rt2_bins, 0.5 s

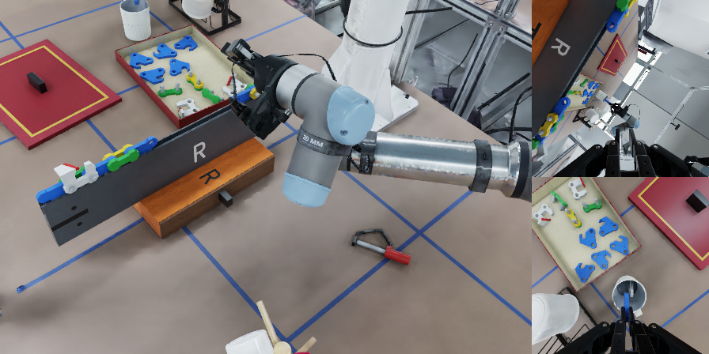R 280 -611 163, 0 0 -100, 76 -65 0, 8. L 436 10 347, -6 -98 -21, 55 -21 81, 19. Camera 936 621 904, -47 -46 -75, -75 66 7

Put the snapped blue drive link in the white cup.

0 128 128 124 128 128 128 255 128 128 128 128 128 128 199
